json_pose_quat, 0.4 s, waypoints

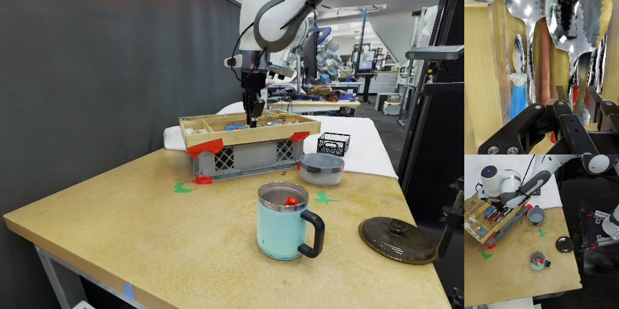R 737 -19 162, 11 -8 -99, -81 57 -14, 27. Camera 326 580 313, 60 -72 -34, -78 -63 -4
{"arm": {"position": [0.737, -0.019, 0.162], "rotation": [0.033, -0.460, 0.885, -0.062], "gripper": 0.027}}

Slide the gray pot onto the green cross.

{"arm": {"position": [0.719, -0.016, 0.208], "rotation": [0.033, -0.458, 0.886, -0.061], "gripper": 0.026}}
